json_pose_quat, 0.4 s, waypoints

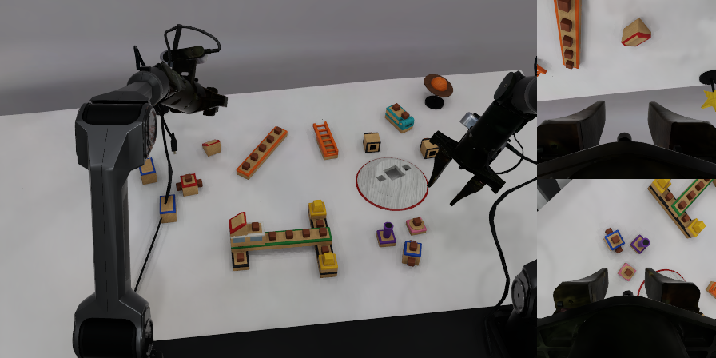R 279 -250 149, -4 39 -92, 70 66 25, 44. L 559 167 148, 58 -33 -74, 37 92 -12, 43. Camera -489 151 1047, 68 -7 -73, -11 -99 0
{"right": {"position": [0.279, -0.250, 0.149], "rotation": [0.096, -0.369, -0.907, -0.178], "gripper": 0.044}, "left": {"position": [0.559, 0.167, 0.148], "rotation": [0.337, 0.154, 0.921, -0.124], "gripper": 0.043}}

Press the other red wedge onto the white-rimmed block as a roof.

{"right": {"rotation": [0.097, -0.370, -0.907, -0.178]}, "left": {"position": [0.565, 0.164, 0.155], "rotation": [0.331, 0.060, 0.939, -0.073], "gripper": 0.044}}
